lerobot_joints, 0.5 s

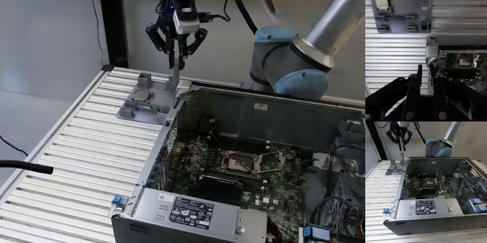R joints 24 -117 123 -96 -89 -66, 219 246 241, 0 0 -100, -100 1 0, 18. Camera 39 921 639, 18 -75 -63, -97 -24 0
{"j1.pos": 23.8, "j2.pos": -117.1, "j3.pos": 122.9, "j4.pos": -96.4, "j5.pos": -89.5, "j6.pos": -65.9, "grip.pos": 20}

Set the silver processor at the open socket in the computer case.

{"j1.pos": 2.5, "j2.pos": -100.5, "j3.pos": 132.6, "j4.pos": -122.5, "j5.pos": -89.3, "j6.pos": -87.2, "grip.pos": 20}
